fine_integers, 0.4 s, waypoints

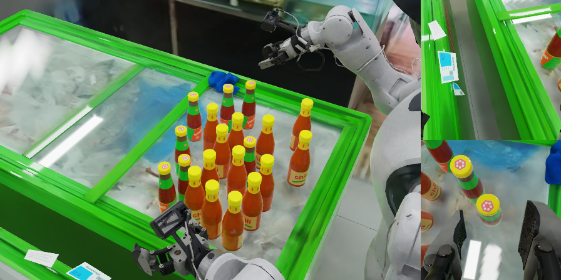R 513 -296 317, 77 15 -62, 17 -99 -2, 50. L 454 354 286, 94 -24 -26, -25 -97 0, 121. Camera 124 732 998, 36 -64 -68, -87 -49 0
51274,-29631,31660,-27342,-2151,-13270,4993,45434,35388,28642,23566,-2916,18102,12060

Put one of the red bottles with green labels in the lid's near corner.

54226,-27861,28916,-28400,-2000,-11939,4899,45434,35388,28642,23566,-2916,18102,12060
